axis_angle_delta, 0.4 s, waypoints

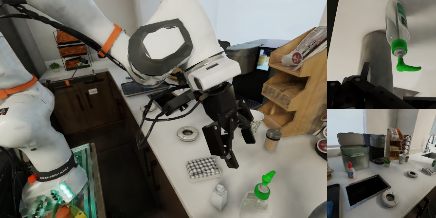R 446 -385 212, 16 -47 -87, 94 33 0, 88. Camera 202 -547 484, 34 80 -49, 90 -43 -9

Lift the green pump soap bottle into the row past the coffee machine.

position: 0.4 -2.6 -3.1; rotation: 0.00 0.01 1.00 19.7; gripper: 6.0
